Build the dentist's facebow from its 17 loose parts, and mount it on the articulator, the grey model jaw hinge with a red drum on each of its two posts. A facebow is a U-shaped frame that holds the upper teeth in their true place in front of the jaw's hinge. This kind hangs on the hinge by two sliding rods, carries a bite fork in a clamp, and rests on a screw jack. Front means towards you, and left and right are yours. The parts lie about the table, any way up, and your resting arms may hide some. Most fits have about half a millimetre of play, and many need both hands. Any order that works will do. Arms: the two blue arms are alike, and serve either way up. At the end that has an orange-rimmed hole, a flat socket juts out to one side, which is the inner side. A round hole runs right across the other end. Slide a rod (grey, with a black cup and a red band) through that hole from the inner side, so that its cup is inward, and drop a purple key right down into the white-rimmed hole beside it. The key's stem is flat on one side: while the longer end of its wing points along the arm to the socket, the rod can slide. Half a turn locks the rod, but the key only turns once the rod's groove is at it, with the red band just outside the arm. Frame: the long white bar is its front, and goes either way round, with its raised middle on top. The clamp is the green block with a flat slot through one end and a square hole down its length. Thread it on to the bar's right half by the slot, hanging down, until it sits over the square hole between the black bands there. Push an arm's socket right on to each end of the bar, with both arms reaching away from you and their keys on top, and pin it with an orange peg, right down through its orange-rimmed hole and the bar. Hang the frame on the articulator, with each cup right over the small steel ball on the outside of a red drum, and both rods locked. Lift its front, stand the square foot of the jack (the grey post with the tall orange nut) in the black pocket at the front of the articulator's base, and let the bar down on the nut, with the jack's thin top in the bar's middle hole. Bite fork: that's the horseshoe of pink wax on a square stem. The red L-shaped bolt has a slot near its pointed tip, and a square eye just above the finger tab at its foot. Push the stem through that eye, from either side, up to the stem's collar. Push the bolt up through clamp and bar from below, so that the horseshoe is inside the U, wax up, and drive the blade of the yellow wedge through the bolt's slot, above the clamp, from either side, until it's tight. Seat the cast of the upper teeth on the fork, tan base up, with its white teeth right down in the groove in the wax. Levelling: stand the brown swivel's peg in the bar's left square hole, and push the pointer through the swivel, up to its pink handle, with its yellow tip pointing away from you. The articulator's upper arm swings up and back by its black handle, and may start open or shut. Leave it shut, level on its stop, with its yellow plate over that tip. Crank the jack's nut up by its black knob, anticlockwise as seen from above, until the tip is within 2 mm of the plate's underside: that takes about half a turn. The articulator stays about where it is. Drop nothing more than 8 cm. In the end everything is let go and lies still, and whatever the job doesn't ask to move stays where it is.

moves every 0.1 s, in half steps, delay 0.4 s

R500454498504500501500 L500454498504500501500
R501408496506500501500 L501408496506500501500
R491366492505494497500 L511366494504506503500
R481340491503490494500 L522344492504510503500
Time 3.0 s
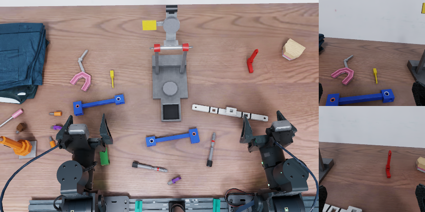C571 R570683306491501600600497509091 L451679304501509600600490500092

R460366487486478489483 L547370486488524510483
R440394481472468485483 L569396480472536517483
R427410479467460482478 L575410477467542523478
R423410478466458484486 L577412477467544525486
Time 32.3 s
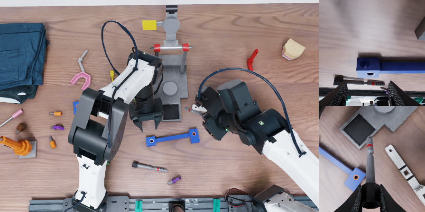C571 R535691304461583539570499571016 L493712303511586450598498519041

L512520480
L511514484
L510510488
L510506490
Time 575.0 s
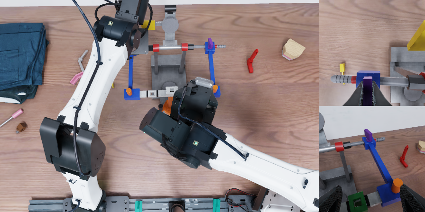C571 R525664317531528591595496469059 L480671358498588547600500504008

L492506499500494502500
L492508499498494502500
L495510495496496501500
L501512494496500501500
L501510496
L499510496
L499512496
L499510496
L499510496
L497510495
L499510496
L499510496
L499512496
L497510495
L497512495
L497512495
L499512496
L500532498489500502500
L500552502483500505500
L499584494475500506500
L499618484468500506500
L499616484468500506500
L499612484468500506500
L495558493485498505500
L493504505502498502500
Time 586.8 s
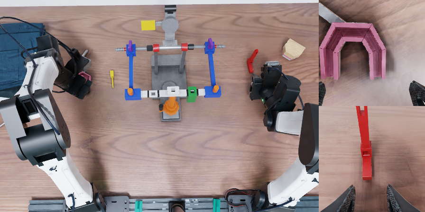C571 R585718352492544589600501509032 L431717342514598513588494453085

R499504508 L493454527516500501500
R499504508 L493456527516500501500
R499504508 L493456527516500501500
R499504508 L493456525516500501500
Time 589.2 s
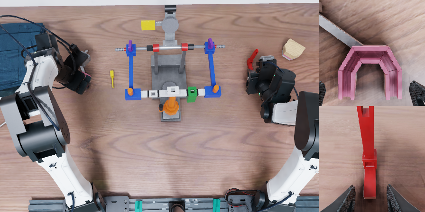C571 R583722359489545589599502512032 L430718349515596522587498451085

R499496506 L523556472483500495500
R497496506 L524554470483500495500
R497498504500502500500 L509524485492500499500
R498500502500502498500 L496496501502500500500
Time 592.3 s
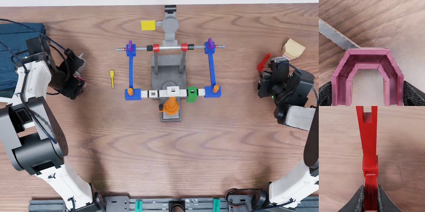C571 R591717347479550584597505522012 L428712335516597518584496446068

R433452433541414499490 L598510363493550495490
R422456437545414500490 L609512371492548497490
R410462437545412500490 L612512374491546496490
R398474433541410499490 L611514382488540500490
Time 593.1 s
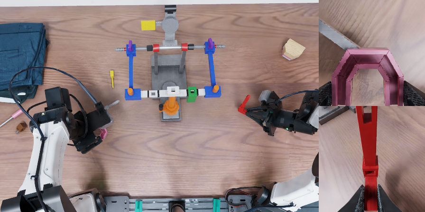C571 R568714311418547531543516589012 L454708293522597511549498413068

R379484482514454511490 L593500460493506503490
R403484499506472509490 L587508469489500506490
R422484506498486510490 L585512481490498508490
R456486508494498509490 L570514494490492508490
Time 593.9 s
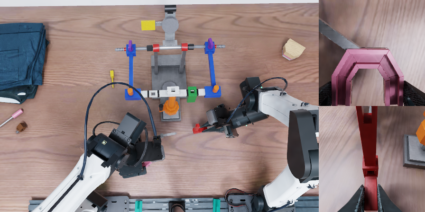C571 R534712300413546482479500598012 L490706277526596503518499402068

R496494501499502506490 L499504506498496502490
R496492499 L497504504
R496492501 L499504504
R496494501501500506490 L500504502
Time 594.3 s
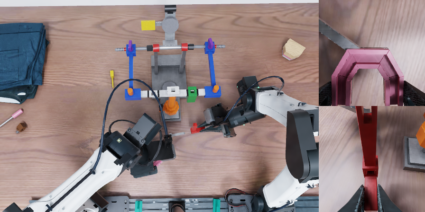C571 R534712300413546482481502598012 L493706277526597503521497402068

R495494503501500506490 L500504502
R495492503501500506490 L500506502
R495492503501500506490 L500504502
R495492503501502506490 L500506502
R495492503501502506490 L500506502
R496492501 L500506502
R496492501501502506490 L500506502
R496492501 L500506502
R496492501 L498506500
R496492501 L498506500
R496492501 L498504500
R496492499 L498504500
R496492499 L502530488492496501490
R496492499 L507554475488494500490
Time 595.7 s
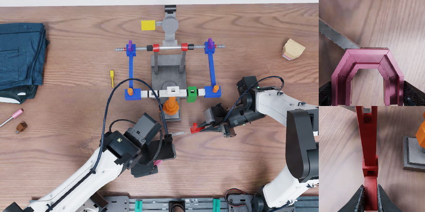C571 R534713300413546482480501598012 L494706278526597503521497402068

R496492499 L512544478488494500490
R496492499 L511526482487496502490
R496492499 L509512494493496503490
R498494500 L504510499497498506490
R498496498 L502506498
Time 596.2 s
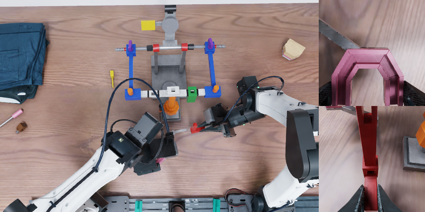C571 R534713300413546482480501598012 L496709278528596503522497403068

L502504498
L500500500502500500490
L502496502502500498490
L500496502
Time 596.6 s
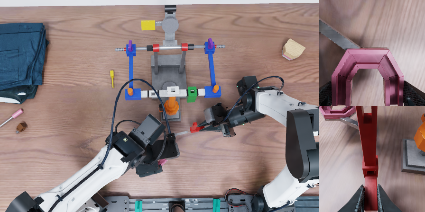C571 R534712301412545482481501598012 L497709278528596502523495403068

hold
hold
hold
hold
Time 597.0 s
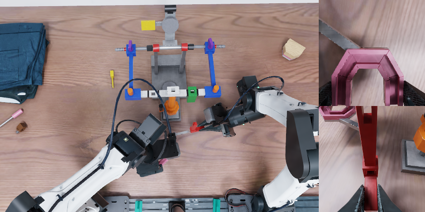C571 R533712301412544483481501598012 L497709278528596502523495403068

hold
hold
L495500495499502508490
L491502492495504517490
L491498494494504519490
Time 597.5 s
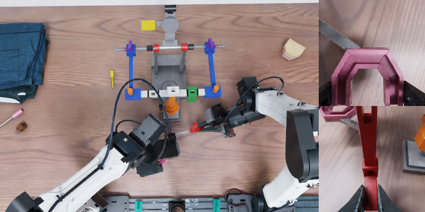C571 R533712300412544482481502598012 L497709279529596503523496403068

L490500500497504518490
L490504500498502514490
L492508499498502510490
L492512497498502510490
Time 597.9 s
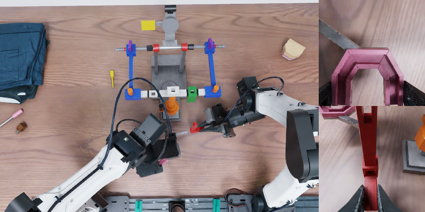C571 R533712300412544482481501598012 L497707278526597501522495403068

L492512497498504510490
L494506499499502504490
L497500504500500500490
hold
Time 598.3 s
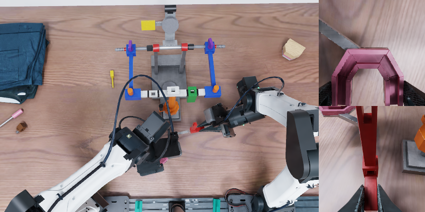C571 R533712300412544483481501598012 L497706278524597501522495403068

hold
hold
hold
L495510493496500499490
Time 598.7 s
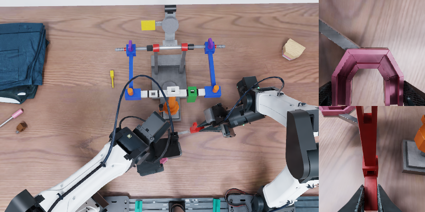C571 R533712300412544483481501598012 L497706278523597501522495403068

L488520488494500497490
L490520488495500495490
L488520486492500497490
L490518486494500499490
L490518486
L488518486
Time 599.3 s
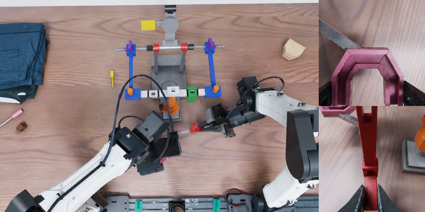C571 R533712300412544483481501598012 L497707279526597501522495403068

L488518486
L495506495498500500490
L502498502500500498490
L502498502
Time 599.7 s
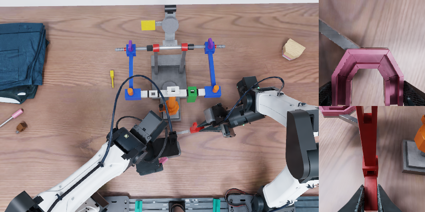C571 R533712300412544483481501598012 L497707279527596500521494403068

hold
hold
L502498502
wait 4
L502498502
hold
L502498502
L502500502500498498490
L500500500
hold
hold
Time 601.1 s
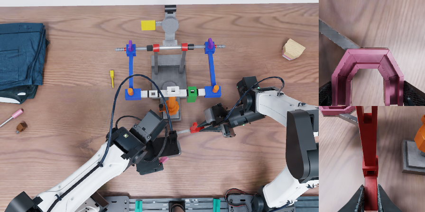C571 R533712300412544483481501598012 L498706279528596501521494402068

L498502498
L499504496
L499504496
L498502498
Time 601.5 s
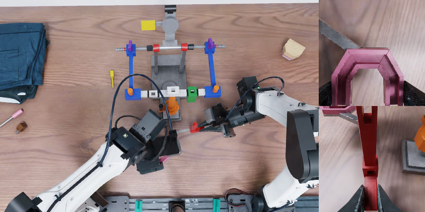C571 R533712300412544483481501598012 L498706280529596502522495403068

L499502496
L499504496
L499504496
L499504496
L499504496
L499504496
L499504496
L498504498
L505508493495500503490
L514514490493502505490
L516514493493500505490
L517512495493500503490
L516506503497500504490
L515504507501500506490
L511504506501500506490
L507504505
L505498507502502502490
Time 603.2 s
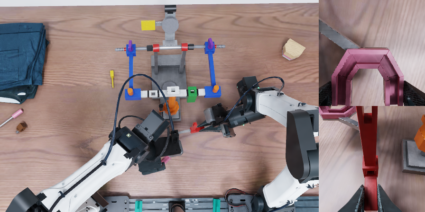C571 R533712300412544483481501598012 L499707279529596500523493403068

L504492509502502498490
L504492509
L507492507
L507492505
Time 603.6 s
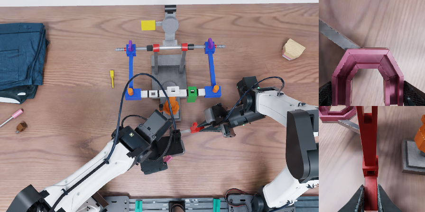C571 R533711300412544483481501598012 L501707280529596500523493403068

L507492505
L507494505
L507494505
L507494505
L507492505
L507494505
L505494505
L505494505
L505494505
L505494505
R500500500 L508498499502502513490
R498498500 L509504496500502524490
L516506501500500520490
L520510504502498513490
L516512501500498510490
L518512501499498508490
R492490499499500506490 L529508497497502504490
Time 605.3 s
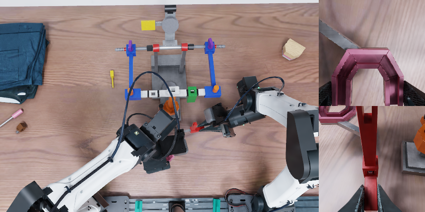C571 R533711300412544483481501598012 L503706280524597501522495403068

R486484498498500512490 L540504493494504497490
R486486498498500512490 L530504491494504499490
R488488498498500510490 L516506489494504501490
R498492502499502506490 L492520488495500507490
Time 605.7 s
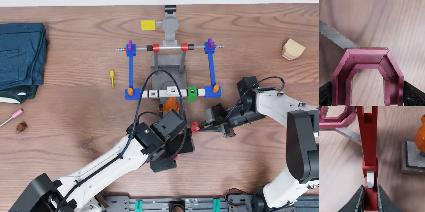C571 R533712300412544483481501598012 L507706281523597501522496403068

R509498506498504502490 L468534488493496517490
R507498505 L470534486493496517490
R505498505 L472532487493496515490
R500498502500500502490 L487516494497500508490
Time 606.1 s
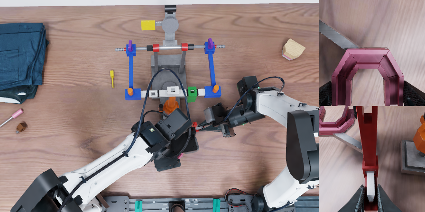C571 R533712301412544483481501598012 L509706282523597501523495403068

R494498499 L500498500502502500490
R496498499
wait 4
L498500502502502500514
L498500502500500500512
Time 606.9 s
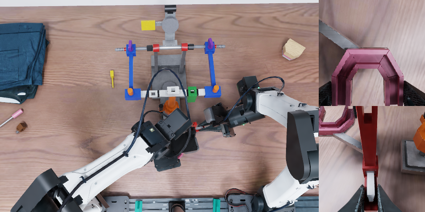C571 R533712301412544483482501598012 L509706282523597501523495403068

L498500502500500500510
L500500500
hold
hold
hold
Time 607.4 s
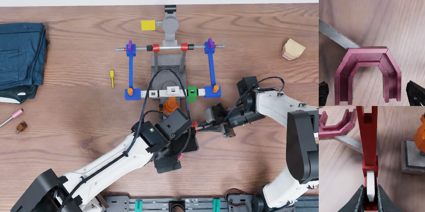C571 R533712300412544483482501598012 L509706282523597501523496403079

hold
hold
hold
R526498478502506500490 L492480497
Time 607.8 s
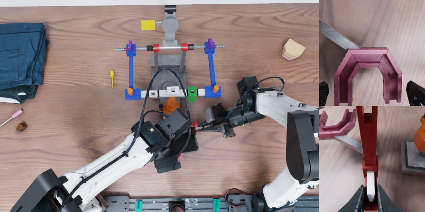C571 R533711300412544483482501598012 L509706282523597501523496403079

R553496457502514500490 L485458493498500502500
R578498459502524498490 L477442494
R592500472504530499490 L476440500500498498500
R601508504504532499490 L452444506502492498490
R605512525507532497490 L429444510502486500490
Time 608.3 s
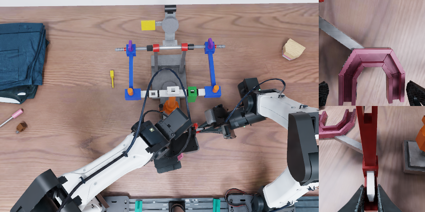C571 R536711297411543486486502599012 L508703281522598500523495403079

R601512547507534495490 L404444525504474499488
R601514561503534492490 L391444541507466497492
R585506580503532496490 L386458559507458497488
R571502590502530500490 L386470571509454497491
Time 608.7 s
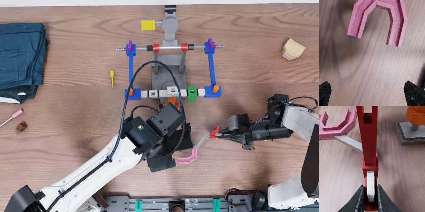C571 R552710295409541507509503600012 L500693281522597501527495404070

R538502582498522502490 L391490584507446497488
R514500572493514505490 L394504593503440494492
R502500545489508506490 L400518606505434495489
R498504524489504506490 L401532608503430496492
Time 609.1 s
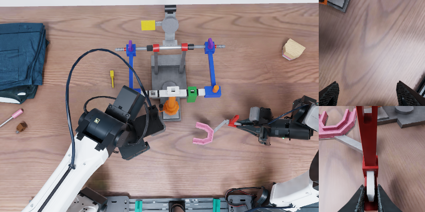C571 R566710307413543526527497596012 L481684291523597513552499415055

R498506514491502504490 L411546608503426496489
R498506512 L419554611503422494492
R498506512 L431570612501418492500
R498506512 L439582611501416492500
